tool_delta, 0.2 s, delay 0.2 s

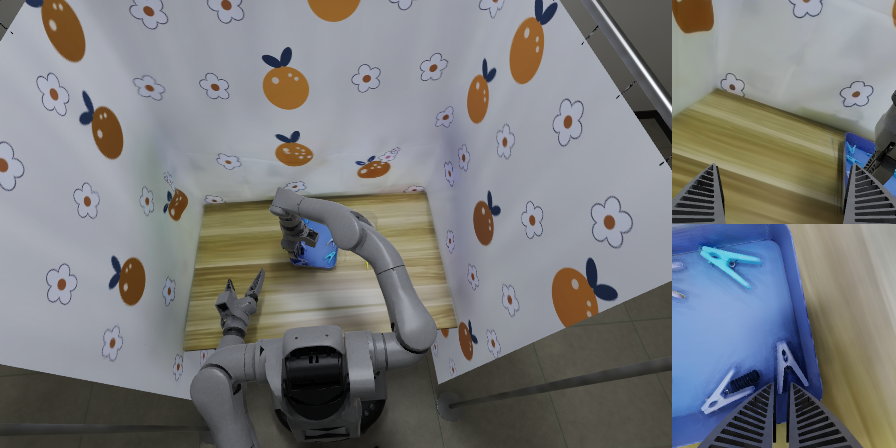R -174 1349 602, -3 100 -7, -33 -7 -94, 11. L -333 1232 468, -4 40 91, 94 -31 18, 119. Camera 1385, -1 88 48, 100 1 0

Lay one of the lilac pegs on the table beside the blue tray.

R501500511500501499501
